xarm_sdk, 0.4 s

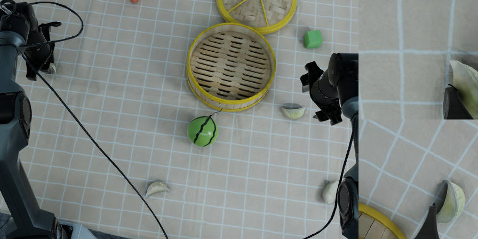R 416 -238 83, 6 1 -100, -86 -51 -6, 60. L 413 425 24, -2 0 -100, 100 4 -2, 25. Camera 17 5 1017, 30 6 -95, 19 -98 0
right.set_servo_cartesian([415.5, -238.3, 82.9, -176.6, -1.5, -59.6])
right.set_gripper_position(513)
left.set_servo_cartesian([413.3, 425.1, 23.7, -178.7, 0.1, 92.4])
left.set_gripper_position(211)

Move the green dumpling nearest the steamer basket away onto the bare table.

right.set_servo_cartesian([415.7, -237.9, 83.2, -176.7, -1.4, -59.6])
right.set_gripper_position(511)
left.set_servo_cartesian([412.6, 425.8, 20.1, -178.2, 0.6, 92.2])
left.set_gripper_position(465)
